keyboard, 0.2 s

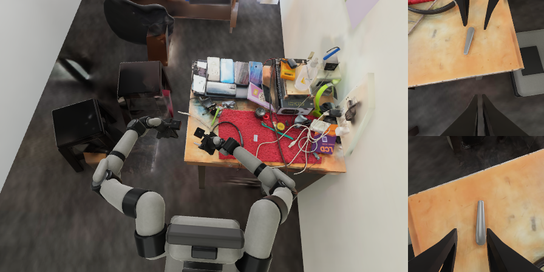R -6 1184 514, -58 78 24, 40 2 92, 31. L -134 1134 538, 61 78 -13, -20 -1 -98, 5. Camera 1226, 1 90 43, 100 -1 0

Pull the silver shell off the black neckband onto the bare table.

R> r2
